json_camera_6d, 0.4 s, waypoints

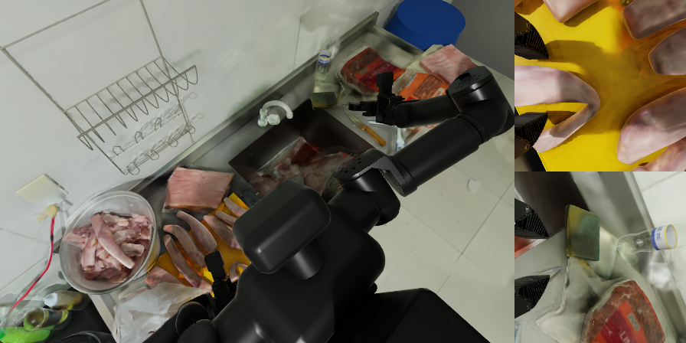R 423 -283 1145, -19 -31 93, 98 -13 16, 42. L -71 393 923, 6 25 97, 91 -42 5, 63. Camera 1033, 0 -46 -89
{"right": {"position": [0.423, -0.283, 1.145], "rotation": [-0.077, -0.941, -0.329, 0.978, -0.135, 0.157], "gripper": 0.042}, "left": {"position": [-0.071, 0.393, 0.923], "rotation": [-0.419, -0.874, 0.246, 0.906, -0.419, 0.055], "gripper": 0.063}}

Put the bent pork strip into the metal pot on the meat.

{"right": {"position": [0.423, -0.283, 1.145], "rotation": [-0.077, -0.941, -0.329, 0.979, -0.135, 0.156], "gripper": 0.042}, "left": {"position": [-0.070, 0.394, 0.925], "rotation": [-0.425, -0.870, 0.249, 0.904, -0.424, 0.057], "gripper": 0.000}}
